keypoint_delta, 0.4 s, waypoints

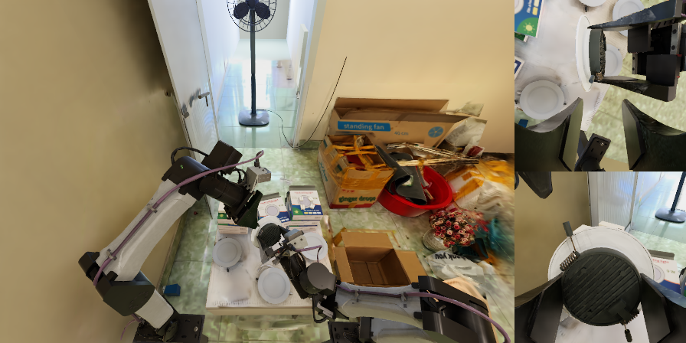R 38 607 307, -49 -14 86, 87 2 50, 75. L -18 517 306, 67 74 6, 44 -34 -83, 43. Camera 837, 0 72 69, 100 0 0

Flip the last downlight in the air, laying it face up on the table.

R504500497513490506490491493 L507509502493504493499503485
